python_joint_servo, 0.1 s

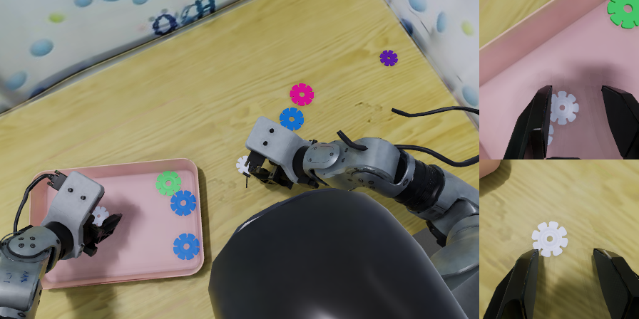R joints -29 -32 24 -29 44 71 -6, 256 -62 23, 47 41 -78, 64 -77 -1, 41. L joints -40 81 -49 -3 -52 24 -32, 273 195 30, 33 -48 -81, -81 -59 2, 41. Camera 87 48 713, 25 -11 -96, -39 -92 0
right.servo_j([-0.506, -0.562, 0.412, -0.498, 0.772, 1.241, -0.104])
right.gripper.move(0.041)
left.servo_j([-0.695, 1.422, -0.852, -0.051, -0.904, 0.411, -0.557])
left.gripper.move(0.041)

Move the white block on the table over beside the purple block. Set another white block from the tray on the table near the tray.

right.servo_j([-0.515, -0.550, 0.417, -0.503, 0.771, 1.242, -0.106])
left.servo_j([-0.696, 1.434, -0.854, -0.041, -0.895, 0.419, -0.551])
